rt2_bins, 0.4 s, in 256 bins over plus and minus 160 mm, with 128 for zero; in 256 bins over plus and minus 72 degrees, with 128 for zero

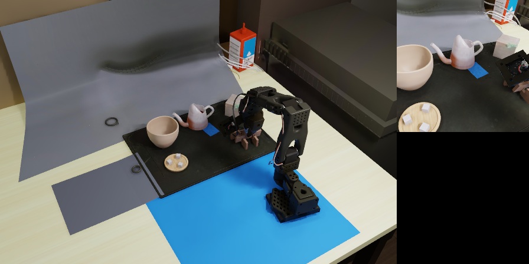R 225 16 42, 23 1 -97, -97 -8 -23, 2. Camera -517 393 758, 71 -23 -66, -31 -95 0

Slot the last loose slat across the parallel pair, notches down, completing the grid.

0 121 128 127 128 129 128 255
